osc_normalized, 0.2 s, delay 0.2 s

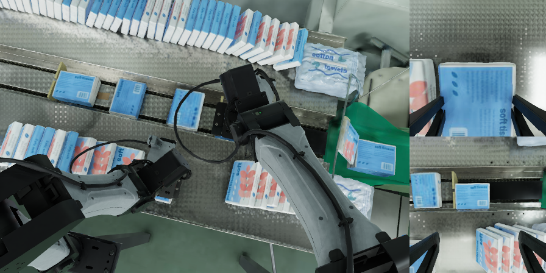R 347 -67 227, 33 0 -94, 1 -100 1, 97. L 217 114 82, 33 1 -94, 0 -100 -1, 77. Camera 119 -24 901, 26 6 -96, 23 -97 0

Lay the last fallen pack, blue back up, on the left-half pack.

[0.000, 0.000, 0.000, 0.000, 0.000, 0.000, -1.00, 0.244, 0.099, 0.030, 0.000, 0.000, 0.006, -0.42]
